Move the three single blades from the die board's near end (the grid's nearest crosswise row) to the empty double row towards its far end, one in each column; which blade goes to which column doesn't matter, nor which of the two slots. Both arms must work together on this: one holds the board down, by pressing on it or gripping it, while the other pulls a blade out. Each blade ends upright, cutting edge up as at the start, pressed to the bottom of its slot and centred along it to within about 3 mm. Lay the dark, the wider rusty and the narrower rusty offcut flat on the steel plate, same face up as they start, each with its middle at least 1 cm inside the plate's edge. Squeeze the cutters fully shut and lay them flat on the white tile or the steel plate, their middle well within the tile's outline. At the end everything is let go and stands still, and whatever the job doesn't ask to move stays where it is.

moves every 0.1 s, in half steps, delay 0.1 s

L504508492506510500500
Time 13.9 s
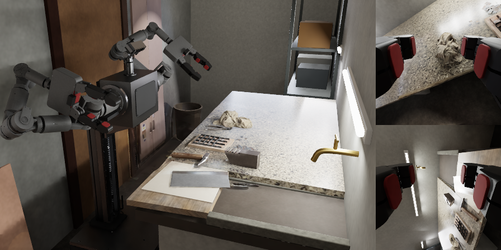C521 R421623588589536471466593514106e324634575 L523626820574563475442541430106e393585808

L507520483511520500500
L510522480511522500500e493502564
L504514488506512500500e488512555
L502514487506514500500
L505520483511520500500
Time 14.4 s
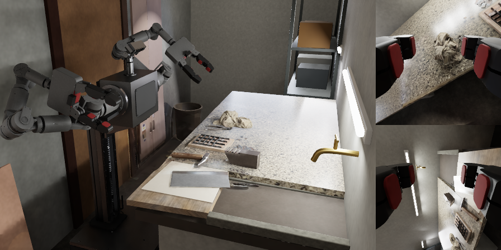C521 R421623588589536471467593514106e324634575 L526630817570565471433546441106e393585817

L508522480513522500500
L508522480513522500500e511492549
L508522480513524502500e514490552
L508524480513524502500
L508522480513522500500
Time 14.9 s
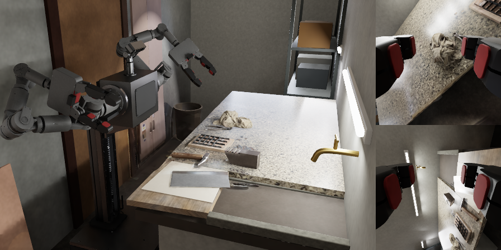C521 R421623588589536471467593514106e324634575 L528635813564568465424552461106e396582828

L506522481513522500500
L508522480513522500500
L509522482511522500500
L509522482513522500500
L506524481513522500500
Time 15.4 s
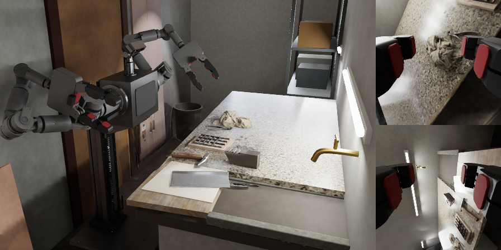C521 R421623588589536471467593514106e324634575 L532641808557572461418556486106e403578836

L506522481513524502500
L509522482513524502500
L508522480513522500500
L506522481513522500500
L506522481513522500500e539484526
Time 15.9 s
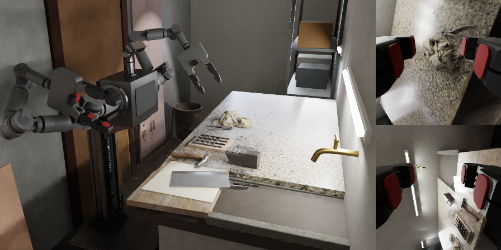C521 R421623588589536471467593514106e324634575 L534646804549577459418557507106e412573842

L509522482513522500500e541484526
L509522482513524500500
L507522483513524502500
L506522481513522502500
L506522481513522500500
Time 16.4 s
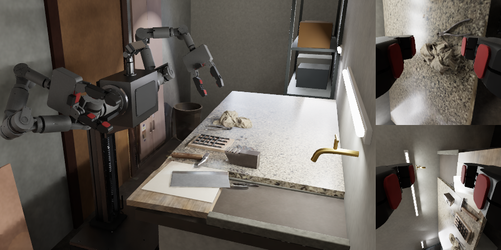C521 R421623588589536471467593514106e324634575 L537651800541581459422555530106e422568846

L507520483513522500500
L507522483513522500500
L507522483513522500500
L506522481513522502500
L506522481513522502500
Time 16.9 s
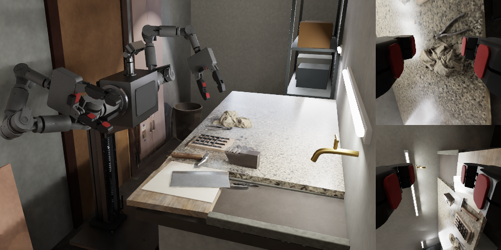C521 R421623588589536471467593514106e324634575 L540657795534586462431550551106e433564846

L502512489507514502500
L503512490506514500500
L505518485510520499500
L506522481513522500500
L509520482513522502500
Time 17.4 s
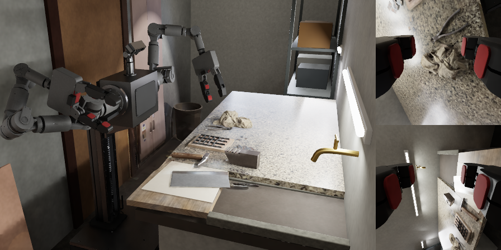C521 R421623588589536471467593514106e324634575 L543661792528589464441545567106e443561844

L509520482513522502500
L507522483513522500500
L505520483513522500500
L507520483513522500500
L507520483513522500500
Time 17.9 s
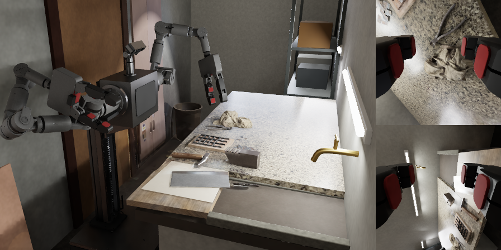C521 R421623588589536471467593514106e324634575 L546667786521593470457536583106e456558838

L507520485513522500500
L507522483513524502500
L507522483513522502500
L507520483513522500500
L507520483513522500500
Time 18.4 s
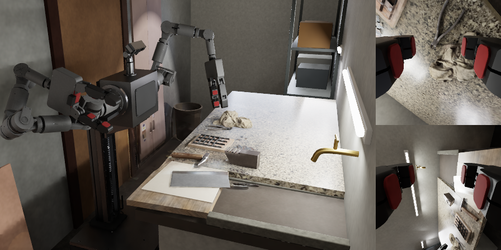C521 R421623588589536471467593514106e324634575 L549672782517596477474527593106e465556831

L507520483513522500500
L507520483515522499500
L507520483515522499500
L507520483513524500500
L501512491507514502500
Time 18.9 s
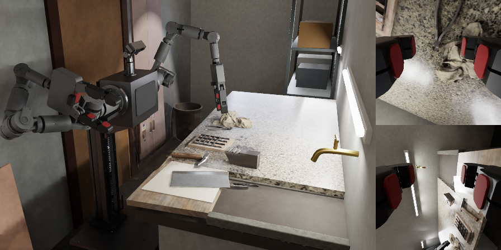C521 R421623588589536471466593514106e324634575 L552677778514598486494515599106e473556821

L501512491507512502500
L504516486511516500500
L505520483513520500500
L504516488508516499500
L503520490506510500500
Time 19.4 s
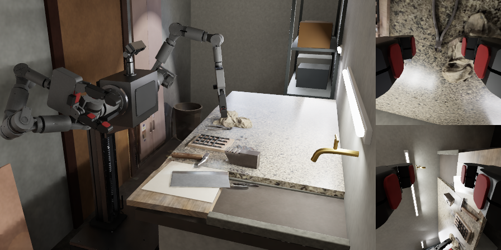C521 R421623588589536471466593514106e324634575 L554681775512599492508507599106e479558814

L502522489504508501500
L500524487504508501500
L500520489504506501500
L501518491504506501500
L500516494504506501500
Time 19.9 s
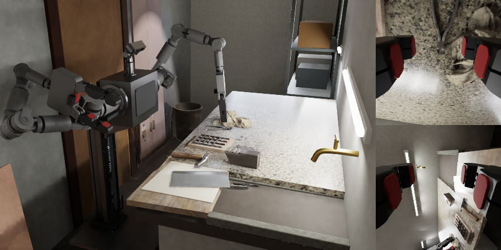C521 R421623588589536471466593514106e324634575 L555688772512599496516503599106e483559809

L499516492
L499514492502504499500
L500512494502504499500
L499510496503504501500
L499508496
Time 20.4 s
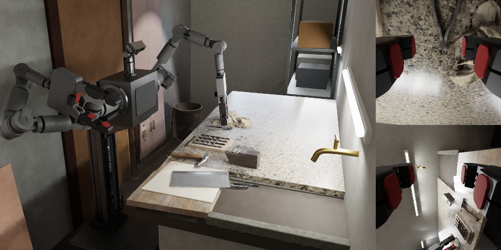C521 R421623588589536471466593514106e324634575 L556691770512599497519500598106e484560807

L498508494503504501500
L497506497
L497504497
L497504497
L497506497
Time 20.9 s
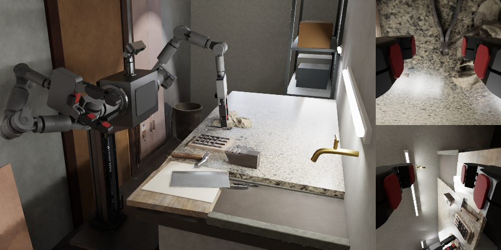C521 R421623588589536471466593514106e324634575 L556693769512599498521499598106e486561805

L497506499
L497504499
L497502499
L497504497
L497504497
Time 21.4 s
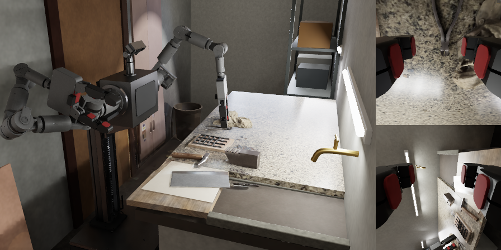C521 R421623588589536471466593514106e324634575 L556695769512599498522499598106e487562804

L497504499
L497502499
L497502497
L497504497
L497504499
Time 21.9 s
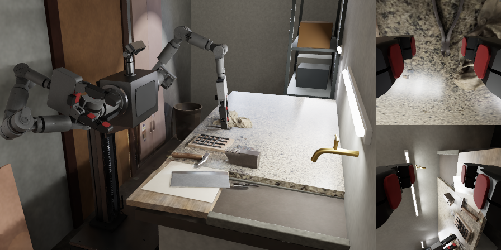C521 R421623588589536471466593514106e324634575 L556696769512599498522499598106e487562804

L497502499
L496502499
L496502499
hold
hold
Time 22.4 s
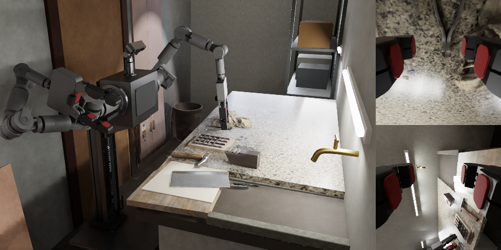C521 R421623588589536471466593514106e324634575 L556697768512599498522499598106e487562804

L497498499
L497498499
hold
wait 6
L498502501
L497504499
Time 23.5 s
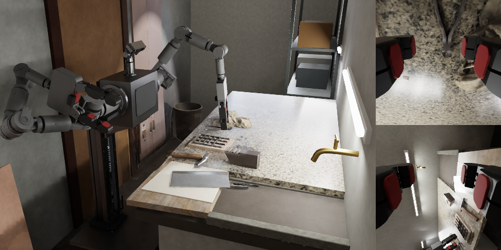C521 R421623588589536471466593514106e324634575 L556697768512599498522499598106e487562804

L499504498
L499506498
L500506500
L498506501
L497506499500502500500
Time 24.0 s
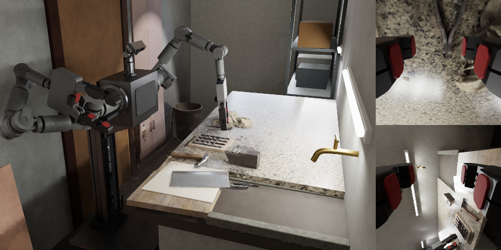C521 R421623588589536471466593514106e324634575 L556698768512599498522499598106e488562803

L499504498
L500504500
L500504500
L499506498
L497506499
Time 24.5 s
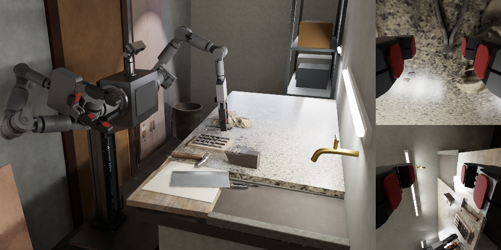C521 R421623588589536471466593514106e324634575 L555699767512599498522499598106e488562803

L497506499
L499506498
L497506499
L497504499
L500504500500502500500
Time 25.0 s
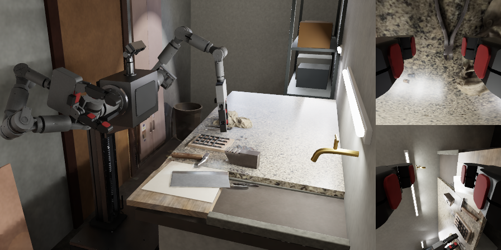C521 R421623588589536471466593514106e324634575 L555700767512599498523499597106e488562803

L500506500
L497506499
L497506499
L500500500
L500500500
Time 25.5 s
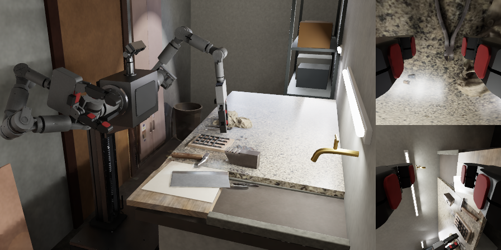C521 R421623588589536471466593514106e324634575 L555701767512599498523499597106e488562803

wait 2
L492498501500504500500
L485496501500508500500
L487496500500508500500
L487498500500508500500
L489498500500506500500
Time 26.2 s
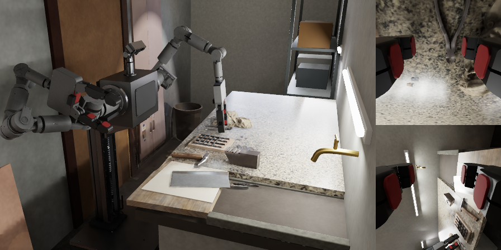C521 R421623588589536471466593514106e324634575 L553701767512599498528499596106e487562804

L490498501500506500500
L490500501500508500500
L490502501500508500500
L492502501500508500500
L492500503500506500500
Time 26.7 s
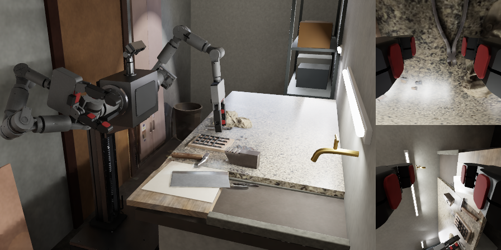C521 R421623588589536471466593514106e324634575 L550701767511599497534499594106e485561806

L494500502500506500500
L494500500
L494500500499504498500
L494500500499506498500
L496500501
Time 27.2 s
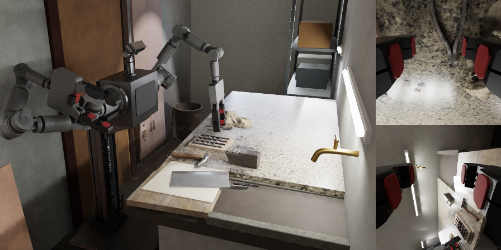C521 R421623588589536471466593514106e324634575 L548701767512599496538499592106e484560807

L496502501500504500500
L494502500500504500500
L494500500500504500500
L494500502500506500500
hold
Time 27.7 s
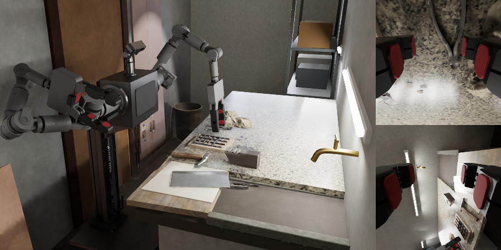C521 R421623588589536471466593514106e324634575 L547701768512599496542499591106e484560809

L496500501
L496500499500504500500
L496502499
hold
hold
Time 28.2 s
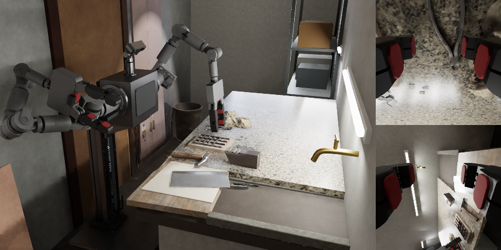C521 R421623588589536471466593514106e324634575 L546701768511599496544499590106e483559810

hold
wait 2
L500502500
L500504500
L500504500
L500506500
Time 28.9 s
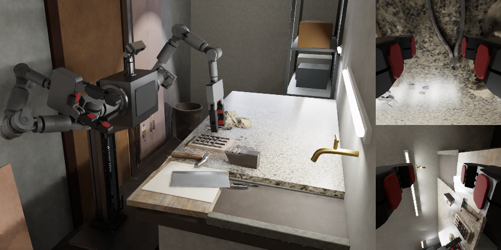C521 R421623588589536471466593514106e324634575 L546701768512599496544499590106e483559810

L500506500
L500506500
L500506500
L500504500
L500504500
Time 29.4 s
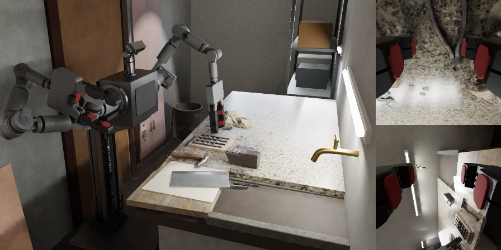C521 R421623588589536471466593514106e324634575 L546703767512599495545499589106e484560809

L500504500
L500506500
L498506501
L500504500
L500500500
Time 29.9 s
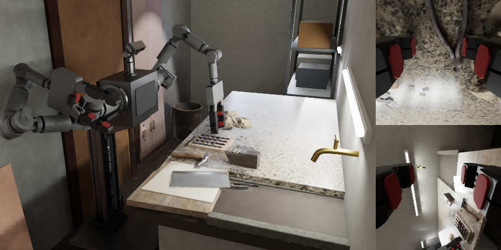C521 R421623588589536471466593514106e324634575 L546703767512599495545499589106e484560809

hold
hold
L498498501
L498496501
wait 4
L502500499
L504502499
L506502498
L506502498500502500500
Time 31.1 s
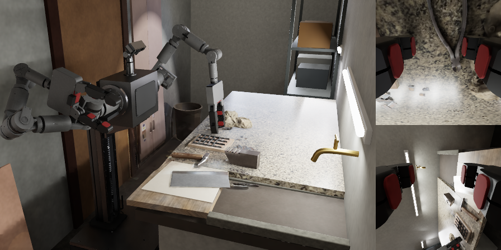C521 R421623588589536471466593514106e324634575 L546703767512599495545499589106e484560809

L506502498
L500500500
hold
hold
hold
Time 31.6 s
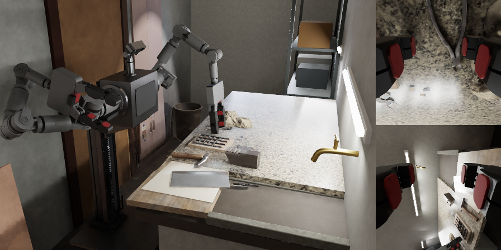C521 R421623588589536471466593514106e324634575 L546703767511599495546499589106e485560809

hold
L511496494500490500500
L521494488500480500500
L519496489500482500500
L518500490501482502491
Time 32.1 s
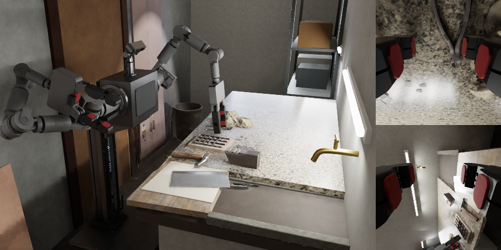C521 R421623588589536471466593514106e324634575 L549702766512599496538499593106e486561807

L521502488501480502491
L516502490500484500481
L508504504500494500481
L505508515500498500481
L505508521500500500481
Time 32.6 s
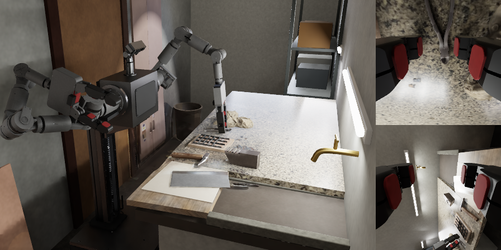C521 R421623588589536471466593514106e324634575 L553703765512599498526499596053e488562802

L506506523500500500482
L506506523500500500481
L506506523500500500489
L505506520500500500485
L505506520500500500496
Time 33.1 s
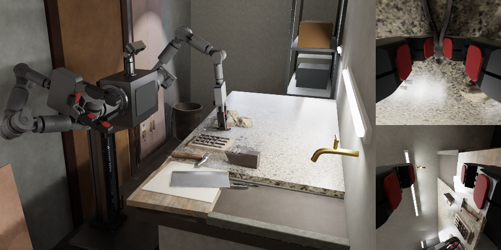C521 R421623588589536471466593514106e324634575 L554705771512599498526499596013e489563805

L502504512
L501504504
L500504500
L500504500
hold
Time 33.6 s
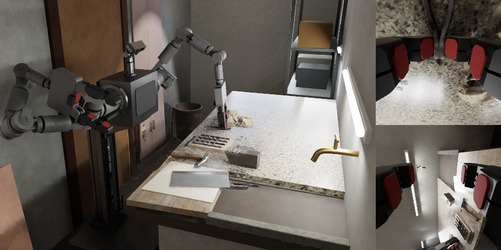C521 R421623588589536471466593514106e324634575 L555706773512599498526499597003e489563807

L499502498
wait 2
L498494501
L498486501
L498472501
L498460501
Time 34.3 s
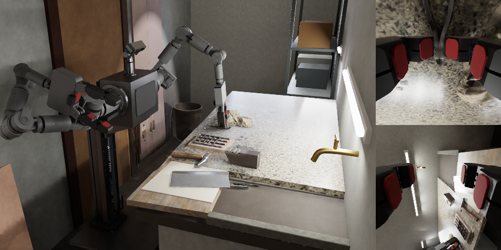C521 R421623588589536471466593514106e324634575 L555704773512599498526499597003e489562807

L500438500
L500418500
L502446499
L499484498
hold
